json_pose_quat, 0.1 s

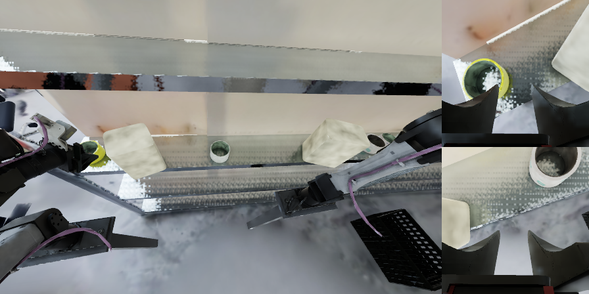R 103 -757 118, 66 -25 -71, -39 -92 -5, 42. L 247 380 93, 79 -36 -50, -49 -86 -15, 48. Camera -88 -1 557, 55 -16 -82, -16 -98 8
{"right": {"position": [0.103, -0.757, 0.118], "rotation": [0.054, 0.903, -0.194, 0.379], "gripper": 0.042}, "left": {"position": [0.247, 0.380, 0.093], "rotation": [0.063, 0.826, -0.260, 0.496], "gripper": 0.048}}

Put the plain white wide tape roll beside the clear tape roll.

{"right": {"position": [0.054, -0.699, 0.142], "rotation": [0.099, 0.926, -0.181, 0.316]}, "left": {"position": [0.212, 0.348, 0.063], "rotation": [0.130, 0.745, -0.411, 0.509], "gripper": 0.049}}
